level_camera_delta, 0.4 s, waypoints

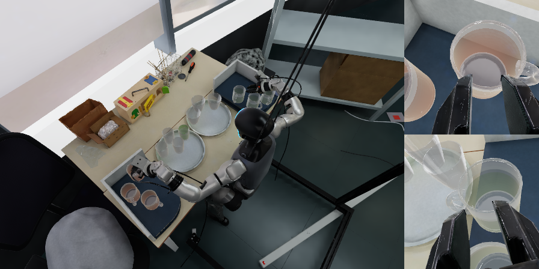R 259 983 902, -79 53 31, 37 1 93, 23. L -295 993 418, -72 64 27, 36 0 93, 21. Camera 1164, 0 85 52, 100 0 0

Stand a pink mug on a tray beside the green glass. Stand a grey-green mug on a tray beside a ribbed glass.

R551505506495495492501 L465502440500481505499
